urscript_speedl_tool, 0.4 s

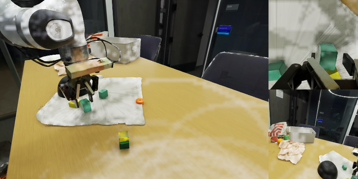R -200 293 465, -1 100 1, -72 -1 -69, 54. Camera 334, -1 46 89, 100 1 0

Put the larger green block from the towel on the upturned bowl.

speedl(in_tool([0.000, 0.001, 0.000, 0.00, 0.00, 0.00]), a=5)
rq_move(112)
